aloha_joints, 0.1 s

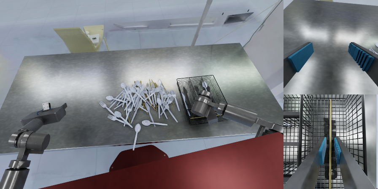R joints 120 -69 29 75 21 -97 -38, 273 -464 27, -4 -44 -89, -100 9 0, 17. L joints -78 -88 106 -109 17 53 -22, 460 375 124, 73 1 -68, 2 -100 1, 74. Torso joints 318. Base. Head -11 60. Camera 60 -17 787, 50 -10 -86, -21 -98 -1
[-1.364, -1.544, 1.856, -1.907, 0.301, 0.923, -0.378, 1.00, 2.093, -1.203, 0.503, 1.306, 0.364, -1.692, -0.668, 0.23, 0.318, 0.000, 0.000, 0.000, -0.199, 1.048]

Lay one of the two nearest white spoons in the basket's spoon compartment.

[-1.364, -1.544, 1.856, -1.907, 0.301, 0.923, -0.378, 1.00, 2.093, -1.195, 0.518, 1.360, 0.368, -1.738, -0.668, 0.23, 0.318, 0.000, 0.000, 0.000, -0.198, 1.047]
